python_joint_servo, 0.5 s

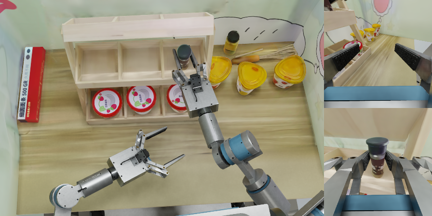R joints 107 -92 -122 -102 -30 48 33, 570 -94 259, 97 11 -23, 12 -99 1, 37. L joints 96 86 101 100 -66 -59 -107, 326 -39 162, 38 -86 -35, -92 -40 -1, 91. Camera 59 40 1277, 32 -5 -95, -14 -99 0
right.servo_j([1.859, -1.606, -2.123, -1.781, -0.517, 0.842, 0.577])
right.gripper.move(0.037)
left.servo_j([1.671, 1.505, 1.762, 1.744, -1.147, -1.026, -1.876])
left.gripper.move(0.091)

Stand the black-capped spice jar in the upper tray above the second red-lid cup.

right.servo_j([1.857, -1.607, -2.124, -1.783, -0.518, 0.843, 0.577])
right.gripper.move(0.068)
left.gripper.move(0.093)
